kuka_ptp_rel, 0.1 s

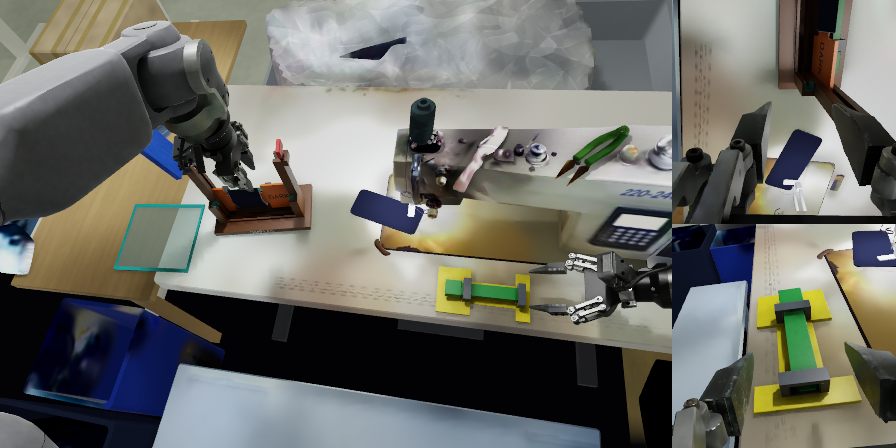R joints -149 -20 79 85 66 27 -53, 422 -202 67, 9 89 -45, 99 -10 0, 64. L joints 99 67 -46 -82 116 -15 -58, 558 287 235, 12 1 -99, 99 8 13, 41. Camera 154 -2 870, 44 18 -88, 8 -98 -16

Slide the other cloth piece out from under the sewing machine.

R: PTP_REL {A1 -0.01, A2 0.03, A3 0.01, A4 0.12, A5 -0.01, A6 0.05, A7 0.06}
R: GRIP(62.8)
L: PTP_REL {A1 -1.55, A2 -0.73, A3 -0.33, A4 -4.17, A5 -0.49, A6 -2.21, A7 4.75}
L: GRIP(41.9)
